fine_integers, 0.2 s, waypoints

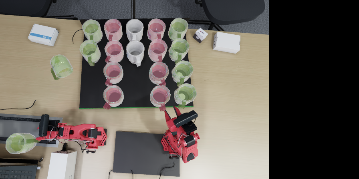R 109 -141 189, 71 37 -60, -46 89 1, 36. L -12 428 112, -3 88 -48, 100 4 1, 35. Camera 2 0 919, 25 1 -97, 6 -100 0
10888,-14131,18917,-5193,21710,2688,3616,-1175,42810,11214,-15300,-15908,-9193,3514

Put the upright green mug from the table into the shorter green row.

10877,-14121,18951,-5122,21563,2706,3630,-3382,43089,10837,-14514,-16277,-8817,3590
